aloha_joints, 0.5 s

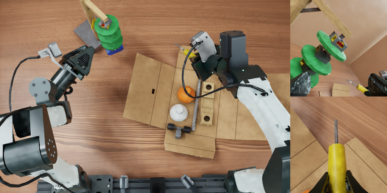R joints 10 88 61 -20 -19 -24, 397 -129 153, 57 44 -69, 63 -77 3, 19. L joints 13 102 30 84 52 -57, 403 209 218, 78 -62 12, -50 -50 71, 58. Camera 20 2 890, 32 4 -95, -1 -100 -5
[0.222, 1.779, 0.527, 1.466, 0.900, -0.994, 0.62, 0.180, 1.543, 1.057, -0.358, -0.325, -0.416, 0.21]

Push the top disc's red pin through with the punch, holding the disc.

[0.159, 1.664, 0.444, 1.415, 0.650, -1.141, 0.56, 0.410, 1.415, 1.016, -0.314, -0.085, -0.156, 0.00]
